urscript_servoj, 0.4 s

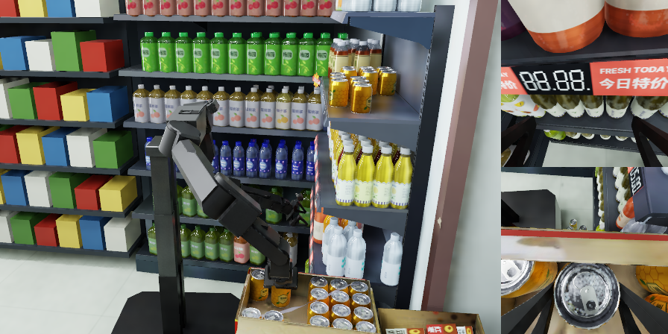R joints -68 62 112 -62 -15 48 -37, 473 -418 -544, 6 63 -77, 100 -9 1, 62. L joints 8 -8 -2 66 -2 1 -16, 616 276 -644, 86 9 -51, 0 -98 -18, 99. Torso joints 49. Base. Camera 409 -1656 324, -3 94 -34, 100 3 0
servoj([-1.1783, 1.0855, 1.9514, -1.0836, -0.2675, 0.8349, -0.6376]) # right
rq_move(96) # right
servoj([0.1464, -0.1396, -0.0317, 1.1534, -0.0298, 0.0216, -0.2716]) # left
rq_move(2) # left
set_torso([0.049])
set_base([0.000, 0.000, 0.0000])

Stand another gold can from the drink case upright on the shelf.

servoj([-1.2786, 1.2230, 1.9145, -1.1955, -0.5178, 0.9439, -0.3329]) # right
rq_move(200) # right
set_base([0.000, 0.000, 0.0004])
